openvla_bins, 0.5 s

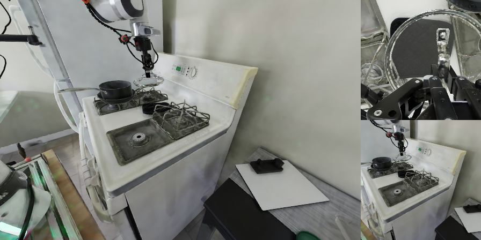R -175 -242 663, 2 86 51, -35 -47 81, 15. Camera 353, 5 -85 -53

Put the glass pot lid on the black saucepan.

77 124 129 130 127 129 0
